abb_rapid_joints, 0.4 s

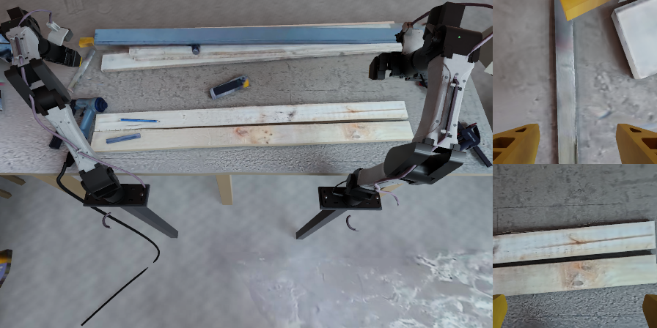R joints -13 78 98 -83 -6 -11, 282 -451 312, 48 -1 -88, -2 -100 0, 94. L joints 30 144 137 -64 17 40, 510 641 92, 42 -8 -90, -22 -98 -2, 52. Camera -266 -26 924, 39 -2 -92, 1 -100 2
T_ROB_R: MoveAbsJ [-13.5,77.9,98.2,-82.5,-5.5,-11.0], vmax, fine, tool0;
T_ROB_R: g_MoveTo 94.0;
T_ROB_L: MoveAbsJ [29.9,143.8,137.4,-63.8,16.5,40.1], vmax, fine, tool0;
T_ROB_L: g_MoveTo 52.5;

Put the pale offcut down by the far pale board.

T_ROB_L: MoveAbsJ [30.9,144.4,136.0,-63.6,17.8,42.6], vmax, fine, tool0;
T_ROB_L: g_MoveTo 51.4;
